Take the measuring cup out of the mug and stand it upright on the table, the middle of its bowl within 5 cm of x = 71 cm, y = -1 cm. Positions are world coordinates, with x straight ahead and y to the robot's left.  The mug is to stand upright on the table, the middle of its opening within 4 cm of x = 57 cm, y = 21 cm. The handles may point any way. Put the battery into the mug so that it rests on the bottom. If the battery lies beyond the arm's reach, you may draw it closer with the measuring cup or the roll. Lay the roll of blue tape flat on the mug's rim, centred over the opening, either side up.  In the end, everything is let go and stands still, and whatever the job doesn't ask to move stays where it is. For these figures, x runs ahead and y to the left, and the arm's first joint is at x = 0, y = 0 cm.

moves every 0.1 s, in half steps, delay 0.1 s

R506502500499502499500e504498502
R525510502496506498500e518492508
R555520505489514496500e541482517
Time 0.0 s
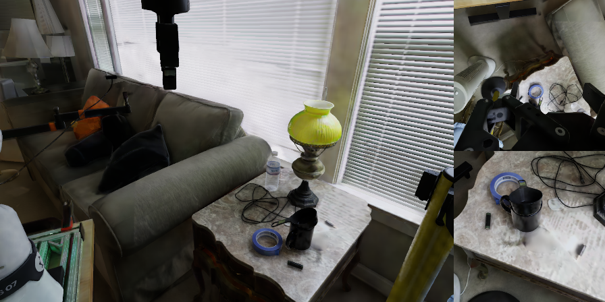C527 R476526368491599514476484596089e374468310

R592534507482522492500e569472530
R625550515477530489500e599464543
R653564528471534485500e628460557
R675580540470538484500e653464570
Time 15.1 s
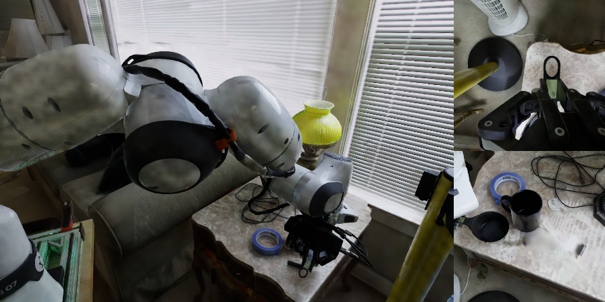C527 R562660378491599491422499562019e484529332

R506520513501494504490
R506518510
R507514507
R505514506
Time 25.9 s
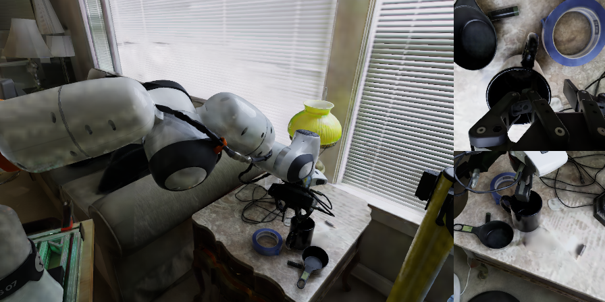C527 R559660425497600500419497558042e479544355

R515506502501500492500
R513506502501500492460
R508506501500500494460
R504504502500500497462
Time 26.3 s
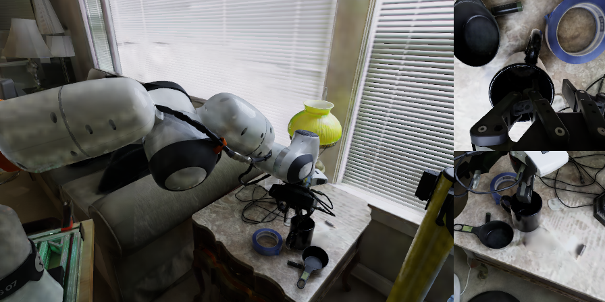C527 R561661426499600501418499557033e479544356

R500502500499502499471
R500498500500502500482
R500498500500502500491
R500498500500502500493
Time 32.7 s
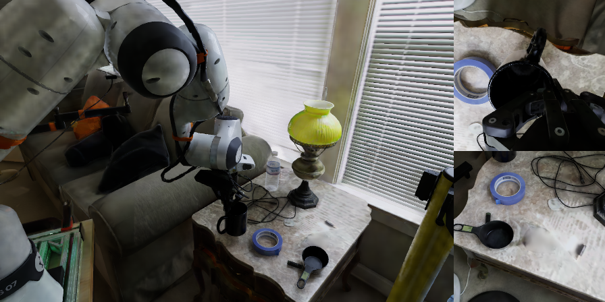C527 R503652432501600501418500558007e470506355

R508556509
R506552510
R508546509
R508532509
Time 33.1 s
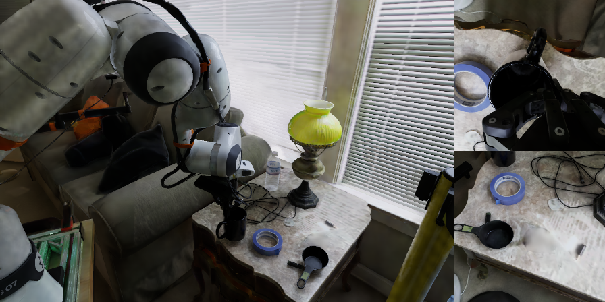C527 R503658432500600500419499558007e471509357

R511520509
R512512511
R512508511
R511508509
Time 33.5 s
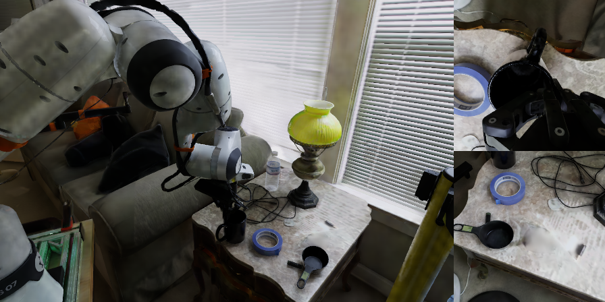C527 R502660432499600501419499558007e471511357

R507508507
R503508503500500500528
R501506501499500501528
R501504499499500501527
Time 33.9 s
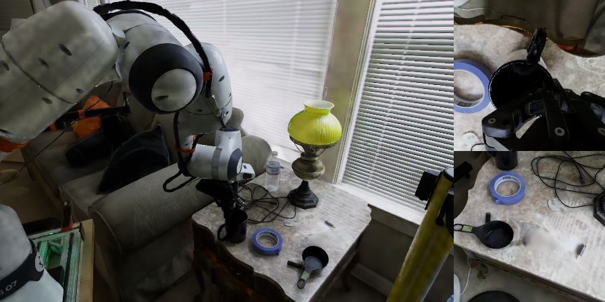C527 R504660433500600501418500558008e472512358

R497504497499500501517
R495504494499500501508
R492504494
R495504494
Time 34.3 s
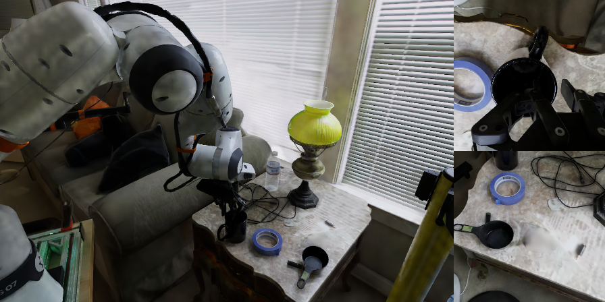C527 R504660434501600502419500558035e472513358

R496502496
R499500496
R499498496
R499498496
R500498497
R498484494
R495472494
R495446494
R495422494
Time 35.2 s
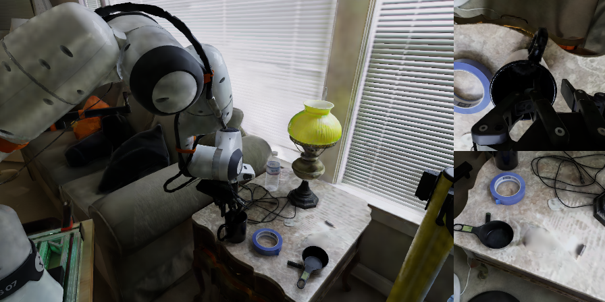C527 R504661433500600501419500558035e472512358

R498404489499504501500
R504396483499506501500
R516418467497520500500
R527446455497530497500
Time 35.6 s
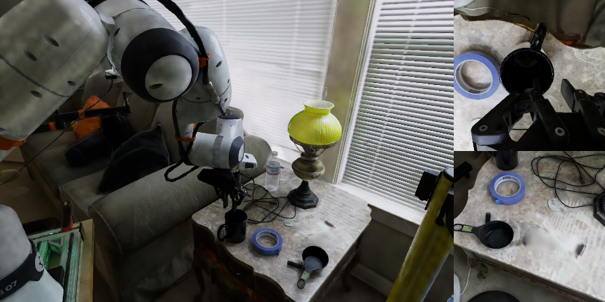C527 R507650434502600501420501560035e470507355

R537474446497542497500
R546492438499548496500
R553500440500552494500
R559502443502554493500
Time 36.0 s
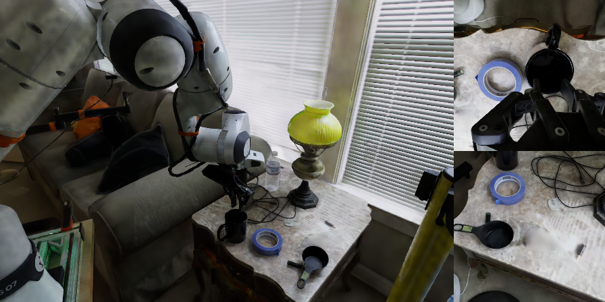C527 R514646427505600497433506574035e469503353

R562500453505554490500
R566498457505556490500
R569498463506554489500
R569500466508554488500
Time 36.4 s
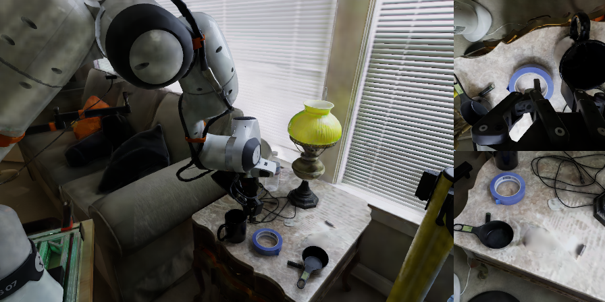C527 R524648417509599494456509589035e469503352

R569502466508554488500
R569504466508554488500
R569506466511554488500
R570510467511554488500
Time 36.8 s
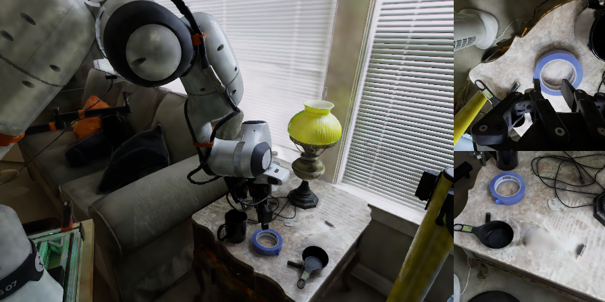C527 R533648410513599492479511597035e469503353

R572516466511554488500
R570520470511552488500
R551520485510538491500
R545520490512532492500
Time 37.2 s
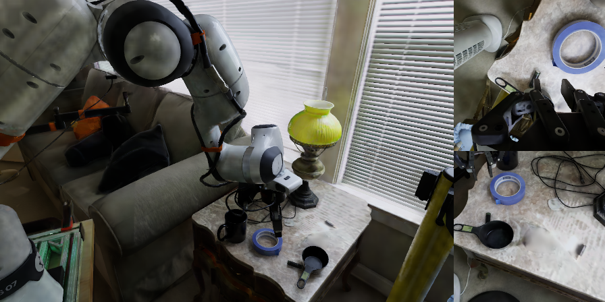C527 R545648401518598489510509599035e470505353

R540518494512528492500
R539518492510528494500
R533516495509522495500
R528516499509520495500
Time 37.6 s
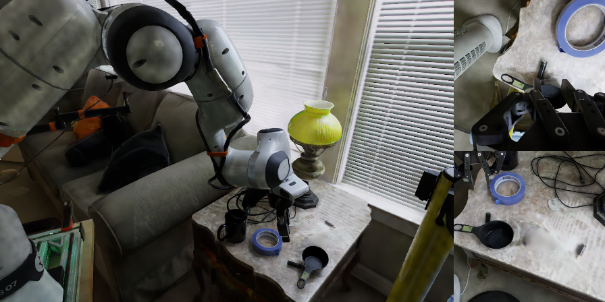C527 R551649397520597489525506597035e471507353

R525516502509516495500
R521516503509514495500
R520516501507514496500
R518516503509512498500
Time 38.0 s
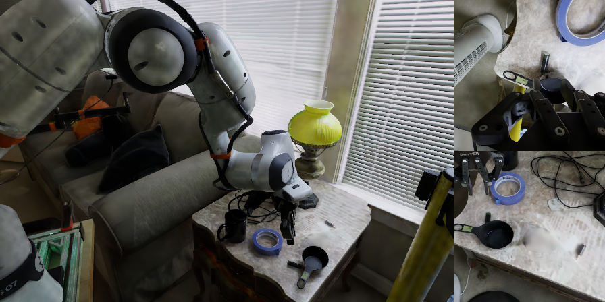C527 R554650396522597488532505595035e471508354

R518514503509512498500
R518514503509510498500
R515514505509508498500
R509514508507504499500
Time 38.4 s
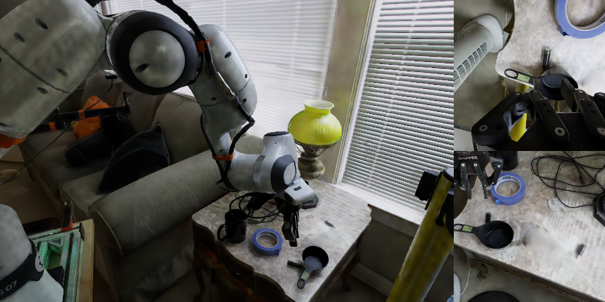C527 R556650394522597488537503593035e472509354

R506514510507502499500
R504514510507502499500
R504512510507502499500
R504512510
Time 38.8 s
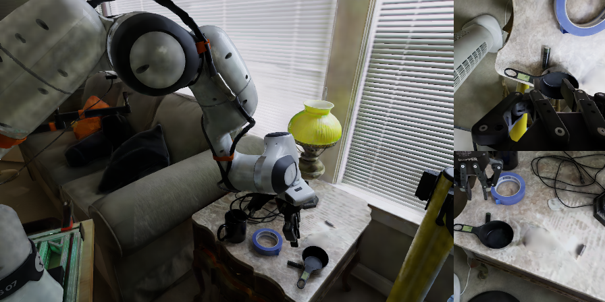C527 R557650394523597488539502592035e472509354

R502512509
R502508506
R501504504
hold
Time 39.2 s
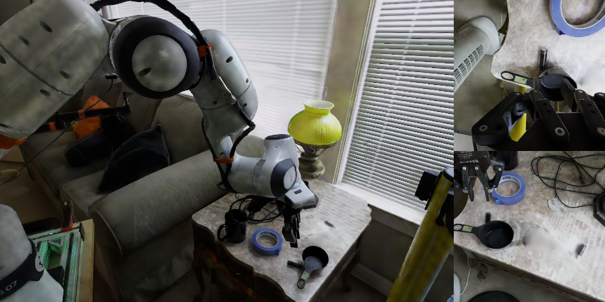C527 R557652395523597490540500592035e472510354

hold
hold
hold
hold
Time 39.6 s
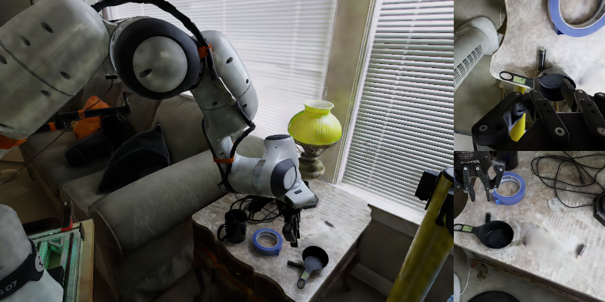C527 R557652396523597491540500592035e472511355

hold
hold
hold
R499508499497500497500
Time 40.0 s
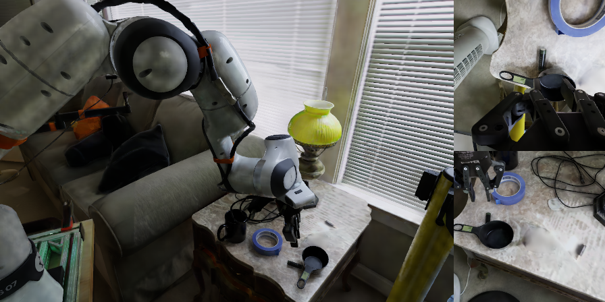C527 R557652396523597491539500592035e472511355

R499520499496500493500
R497546503492500485500
R494572505490500477500
R493584507490500474500
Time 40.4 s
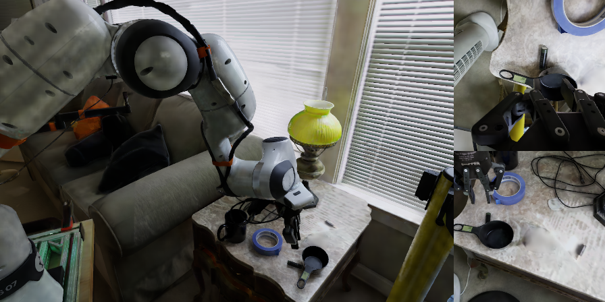C527 R558655395527596489538500592035e471513358

R494590508489500472500
R498580507491500478500
R505572506495500483500
R511564504498500489500
